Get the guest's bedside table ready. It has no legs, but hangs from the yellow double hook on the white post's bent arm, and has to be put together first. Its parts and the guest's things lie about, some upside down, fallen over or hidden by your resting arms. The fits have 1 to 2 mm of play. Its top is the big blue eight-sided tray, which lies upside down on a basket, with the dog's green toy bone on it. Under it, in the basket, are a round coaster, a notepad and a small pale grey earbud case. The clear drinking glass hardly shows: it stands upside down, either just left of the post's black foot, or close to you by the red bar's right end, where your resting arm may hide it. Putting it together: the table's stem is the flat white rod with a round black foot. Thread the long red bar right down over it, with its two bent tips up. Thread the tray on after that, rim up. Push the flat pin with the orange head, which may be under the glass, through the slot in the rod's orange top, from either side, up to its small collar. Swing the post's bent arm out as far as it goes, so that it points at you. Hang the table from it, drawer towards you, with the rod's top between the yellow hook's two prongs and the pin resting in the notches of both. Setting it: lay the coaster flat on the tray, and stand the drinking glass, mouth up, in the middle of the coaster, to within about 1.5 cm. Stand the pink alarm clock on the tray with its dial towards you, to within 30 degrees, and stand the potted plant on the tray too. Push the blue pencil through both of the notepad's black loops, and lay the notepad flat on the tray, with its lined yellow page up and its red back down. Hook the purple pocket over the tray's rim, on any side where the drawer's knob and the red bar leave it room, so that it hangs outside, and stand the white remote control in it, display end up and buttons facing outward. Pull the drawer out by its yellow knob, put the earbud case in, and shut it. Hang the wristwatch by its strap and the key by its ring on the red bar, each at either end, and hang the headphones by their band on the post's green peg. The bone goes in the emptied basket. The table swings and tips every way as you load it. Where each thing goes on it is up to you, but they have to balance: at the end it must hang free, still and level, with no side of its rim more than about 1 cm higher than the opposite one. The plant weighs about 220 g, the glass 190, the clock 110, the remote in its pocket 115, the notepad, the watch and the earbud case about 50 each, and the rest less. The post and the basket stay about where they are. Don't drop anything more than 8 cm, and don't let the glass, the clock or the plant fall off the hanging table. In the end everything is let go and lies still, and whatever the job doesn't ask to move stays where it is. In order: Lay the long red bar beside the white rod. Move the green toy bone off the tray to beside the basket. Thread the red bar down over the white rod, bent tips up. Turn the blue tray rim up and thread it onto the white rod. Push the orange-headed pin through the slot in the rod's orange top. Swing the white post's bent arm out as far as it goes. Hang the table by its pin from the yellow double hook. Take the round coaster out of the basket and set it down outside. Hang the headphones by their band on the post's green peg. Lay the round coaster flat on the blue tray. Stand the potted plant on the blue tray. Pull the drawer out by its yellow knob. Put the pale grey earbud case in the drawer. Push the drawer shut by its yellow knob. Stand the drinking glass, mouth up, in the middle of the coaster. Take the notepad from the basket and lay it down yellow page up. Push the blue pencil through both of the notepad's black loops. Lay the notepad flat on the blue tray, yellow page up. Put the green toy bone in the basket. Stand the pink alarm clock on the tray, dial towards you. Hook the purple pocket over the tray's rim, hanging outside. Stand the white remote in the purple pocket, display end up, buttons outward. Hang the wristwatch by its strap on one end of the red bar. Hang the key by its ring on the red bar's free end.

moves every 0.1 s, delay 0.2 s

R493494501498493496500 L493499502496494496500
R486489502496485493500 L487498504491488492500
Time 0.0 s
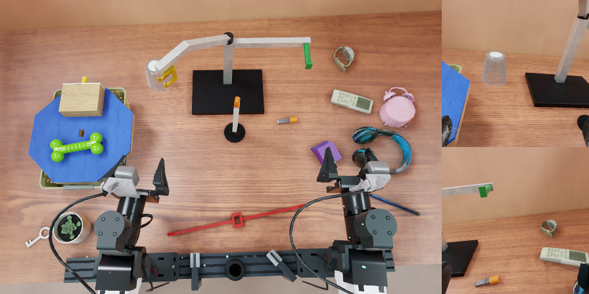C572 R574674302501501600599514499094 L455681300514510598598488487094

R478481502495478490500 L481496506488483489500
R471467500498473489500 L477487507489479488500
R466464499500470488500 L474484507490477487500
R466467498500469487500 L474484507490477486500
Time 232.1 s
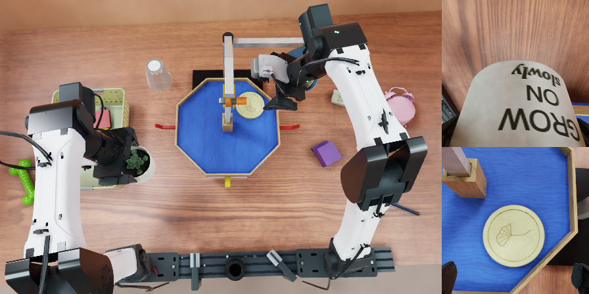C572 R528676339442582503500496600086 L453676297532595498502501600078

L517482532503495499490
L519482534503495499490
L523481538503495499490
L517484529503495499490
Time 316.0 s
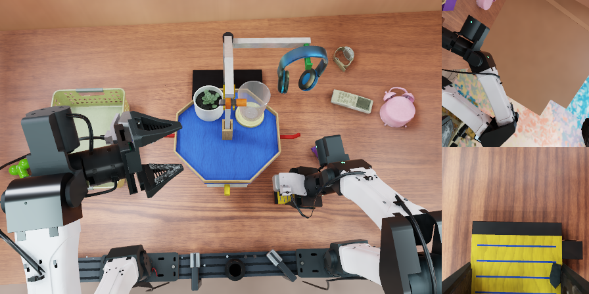C572 R546722284451587499499500600059 L485627288592525530507413549093

R499502495
R499502495
R500502495
R500502496
R500501498
hold
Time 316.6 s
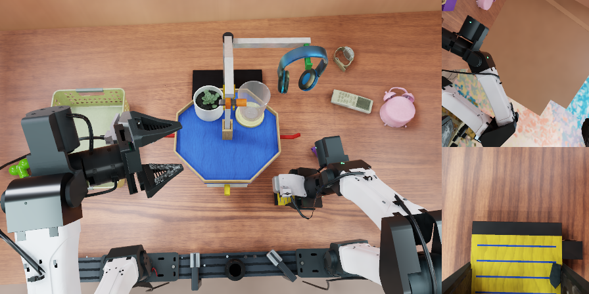C572 R546722283451587498497500600059 L485627288592525530507413549093

hold
hold
R499500500500500501524 L500500500511502503500
R500500500500500500524 L500500500521505507500
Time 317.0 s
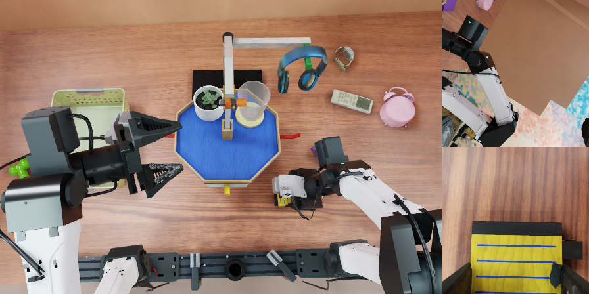C572 R546722283451587498497500600059 L485627288592525530507413549093

R500500500500501500520 L500500499539510513500
L500501499552514517500
R504490500 L501501499562516521500
R509480501 L501501499567518522500
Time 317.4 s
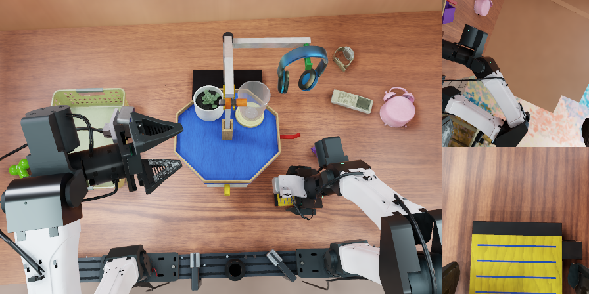C572 R546722283451587498497501600082 L485627288592525531518404524093

R513467505 L501501499568518523500
R515456515506500501500 L501501499569519523500
R511464519508499501500 L501501499553514518500
R511466518509499501500 L501501498554515518500
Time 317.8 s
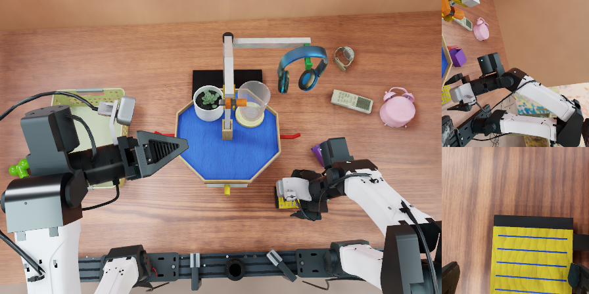C572 R549716279451587492498508600082 L485627288592525531536415461093

R513465512506499501500 L501501498558516519500
R519465511505505500500 L501501499565518522500
R523470512504509499500 L501501498568518523500
R526475508502513498500 L501500498562517521500
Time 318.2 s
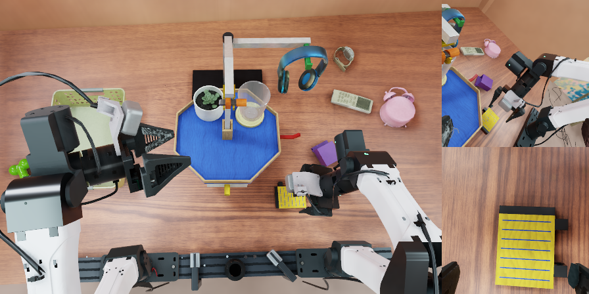C572 R552708280451587493498507600082 L485627289592525531539448424093

R529477506500515497500 L501501498555515518500
R531477506499516496500 L511513497539515519500
R532478506499516495500 L520524496525514521500
R524483506501510496500 L517524497514509516500
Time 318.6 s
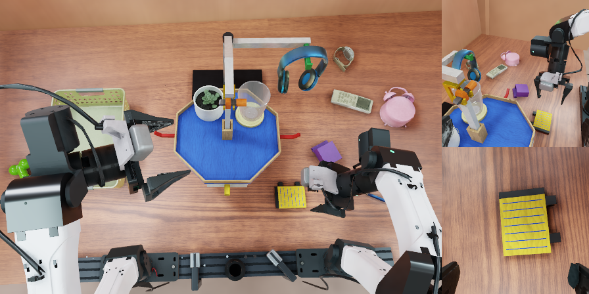C572 R559701280449586497513511598082 L485627289592525531530505405093

R515489506497514496500 L516530499508507517500
R509492506493520497500 L520538499505507519500
R507492506492520497500 L518535500503506517500
R507492506486531497500 L517540502502505519500
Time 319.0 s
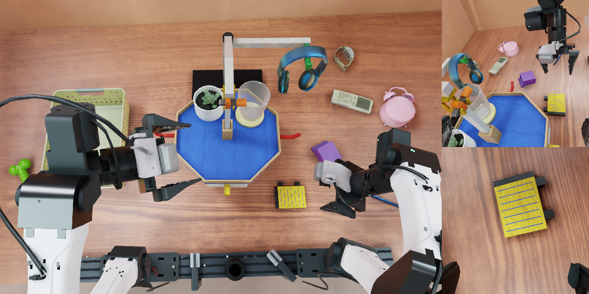C572 R564698280450587499528517595082 L493633286590538523513527405093

R507492506481542497500 L520543502502505521500
R507493505482538498500 L517538502502505518500
R506493505479544498500 L516540503502504519500
R506493505476549498500 L519542501503505520500
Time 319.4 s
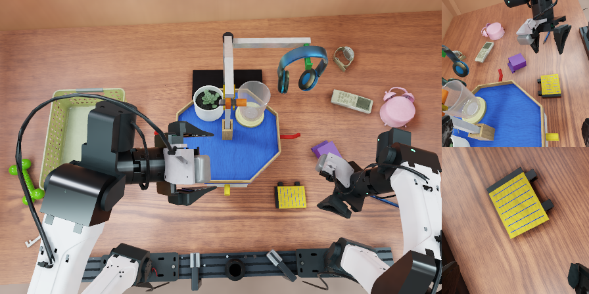C572 R565698280451587499554531578082 L500642286583553517501530405093

R506493505480543498500 L516536500503505517500
R506493505478546498500 L516538501503505519460
R506493505476550498500 L519540500504506521460
R506493505479544498500 L517534500503505518460
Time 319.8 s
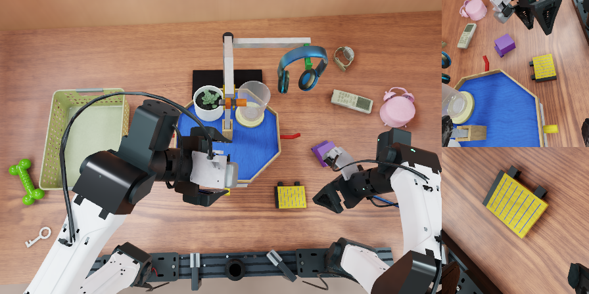C572 R565698280451587499579545542082 L506651285573567513489530405072

R506493505478547498500 L516532502505505518470
R506493505476551498500 L519530502506506518482
R506493505480543498500 L517524502506506515495
R506493505478546498500 L518525502506506516500
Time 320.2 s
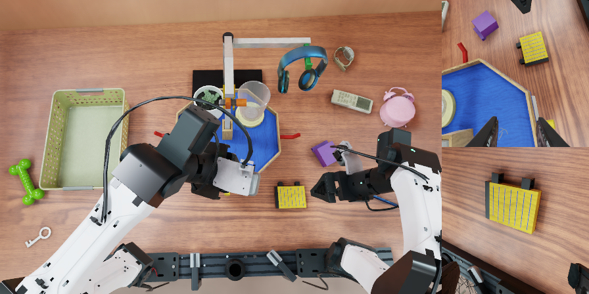C572 R564698280451587499587549493082 L513663284559581508475527407025

R506493505476549498500 L521526501507508517500
R506493505480542498500 L518522500505507515500
R506493505482539498500 L517527500505507517500
R506493505483537498500 L520527500506508518500
